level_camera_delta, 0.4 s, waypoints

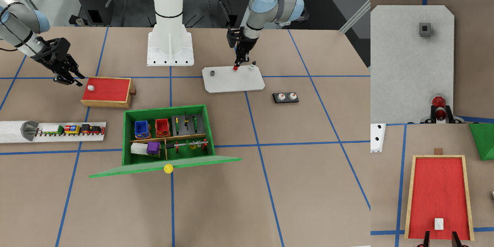R -436 598 473, 34 94 0, -1 0 -100, 37. L 313 647 659, 0 100 0, -11 0 99, 18. Camera 707, 4 91 42, 100 -5 0

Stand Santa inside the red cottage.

R500500500500500500501 L491465490500500500482
